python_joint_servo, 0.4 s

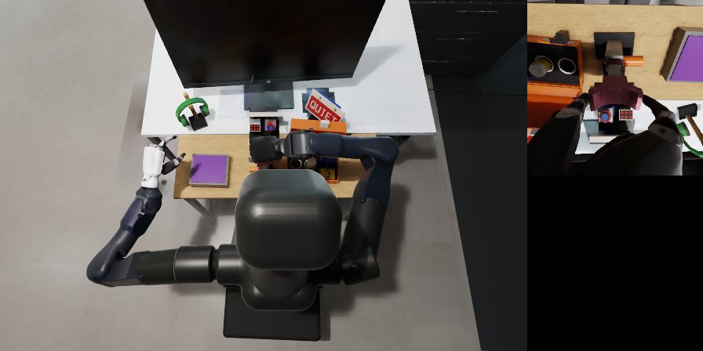R joints -79 -33 60 -21 -21 -9 45, 351 32 209, 25 1 -97, -1 100 0, 65, tips 17 79 174, 18 157 187, 0 92 117, -19 97 119, -36 103 117. L joints 4 67 -12 -22 4 -3 35, 387 322 246, 66 -70 -28, 59 25 77, 58, tips -5 84 166, -4 156 177, 10 97 113, 24 100 112, 41 104 109. Camera -16 19 1138, 31 1 -95, 0 -100 -1
right.servo_j([-1.377, -0.579, 1.043, -0.371, -0.373, -0.165, 0.784])
right.gripper.move(0.065)
right.move_thumb(0.017, 0.079, 0.174)
right.move_index(0.018, 0.157, 0.187)
right.move_middle(0.000, 0.092, 0.117)
right.move_ring(-0.019, 0.097, 0.119)
right.move_little(-0.036, 0.103, 0.117)
left.servo_j([0.064, 1.161, -0.207, -0.384, 0.077, -0.053, 0.615])
left.gripper.move(0.058)
left.move_thumb(-0.005, 0.084, 0.166)
left.move_index(-0.004, 0.156, 0.177)
left.move_middle(0.010, 0.097, 0.113)
left.move_ring(0.024, 0.100, 0.112)
left.move_little(0.041, 0.104, 0.109)

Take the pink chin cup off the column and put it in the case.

right.servo_j([-1.408, -0.669, 0.988, -0.417, -0.308, -0.144, 0.801])
right.gripper.move(0.021)
left.gripper.move(0.063)
